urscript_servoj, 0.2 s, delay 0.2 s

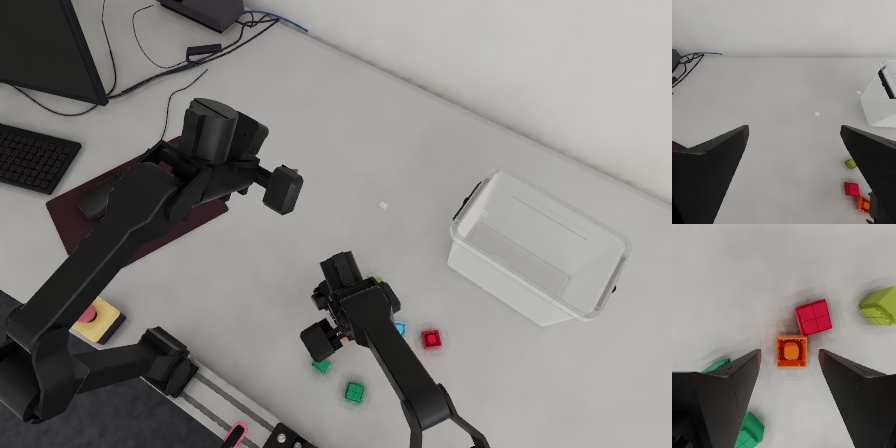R joints 55 122 87 -44 -2 -10, 249 69 48, 8 17 -98, 90 -43 0, 53. L joints -1 69 73 -44 1 -1, 351 282 320, 76 -3 -65, -3 -100 2, 86. Camera 53 -29 935, 37 23 -90, 53 -85 0
servoj([0.9595, 2.1357, 1.5147, -0.7608, -0.0286, -0.1704]) # right
rq_move(97) # right
servoj([-0.0212, 1.2096, 1.2801, -0.7733, 0.0175, -0.0114]) # left
rq_move(0) # left

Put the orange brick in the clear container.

servoj([0.9616, 2.1804, 1.4761, -0.6788, -0.0260, -0.1711]) # right
rq_move(94) # right
